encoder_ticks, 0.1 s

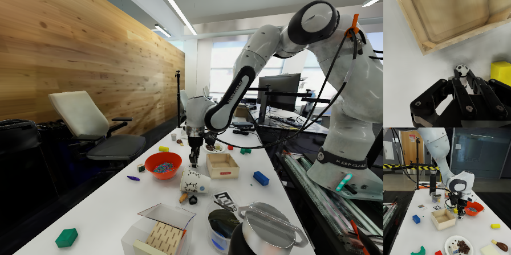R joints -10 33 14 -118 -12 150 13, 581 49 26, -2 2 -100, -1 100 2, 22. Camera 443 584 428, 27 -90 -34, -96 -29 2
1938,2428,2203,710,1908,3751,2196,22

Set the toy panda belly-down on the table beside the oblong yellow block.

1957,2435,2185,712,1893,3766,2223,0
